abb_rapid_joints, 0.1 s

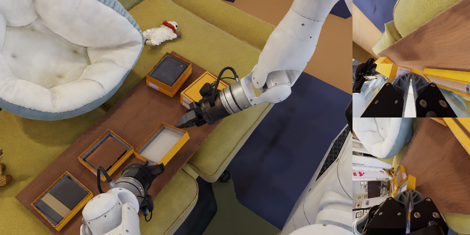R joints 15 -53 -80 -113 -176 -19 38, 427 -88 98, 60 59 -54, -27 -49 -83, 0. L joints 32 -28 2 -100 91 -21 10, 436 63 98, 33 -69 -64, 59 68 -43, 0. Camera 114 362 974, 32 -45 -83, -81 -59 0
T_ROB_R: MoveAbsJ [15.4,-53.1,-80.1,-113.1,-176.1,-19.1,38.2], vmax, fine, tool0;
T_ROB_R: g_MoveTo 0.0;
T_ROB_L: MoveAbsJ [32.2,-27.9,2.2,-100.2,90.8,-20.6,10.5], vmax, fine, tool0;
T_ROB_L: g_MoveTo 0.0;

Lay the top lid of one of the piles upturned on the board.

T_ROB_R: MoveAbsJ [13.4,-58.7,-81.5,-113.6,-177.6,-28.2,40.5], vmax, fine, tool0;
T_ROB_L: MoveAbsJ [31.7,-28.1,3.9,-100.7,99.9,-17.9,12.2], vmax, fine, tool0;
